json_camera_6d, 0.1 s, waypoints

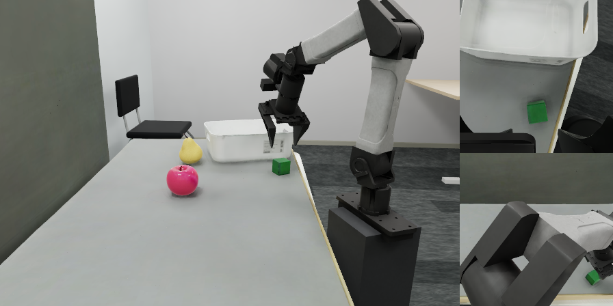R 152 -29 1104, -12 71 70, 96 -9 25, 69. Camera 393, 0 -96 -29
{"arm": {"position": [0.152, -0.029, 1.104], "rotation": [-0.242, -0.703, 0.668, 0.963, -0.091, 0.253], "gripper": 0.069}}

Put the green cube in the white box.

{"arm": {"position": [0.150, -0.011, 1.135], "rotation": [-0.311, -0.701, 0.641, 0.935, -0.105, 0.339], "gripper": 0.068}}
